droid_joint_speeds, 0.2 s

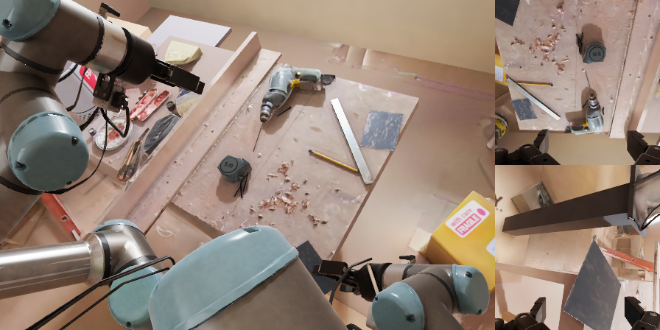R joints 64 -87 151 -114 -53 -53, 251 -27 8, -19 77 -61, -14 60 79, 87. L joints 73 -127 112 -102 -81 -16, 369 298 412, 48 1 -88, -1 100 0, 87. Camera 91 -192 846, 32 50 -81, 54 -80 -27

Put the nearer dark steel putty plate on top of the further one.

[-0.22, 0.69, -0.23, 0.51, 0.10, -0.72, 0.31, 0.00, 0.00, 0.00, 0.00, 0.00, 0.00, 0.00]
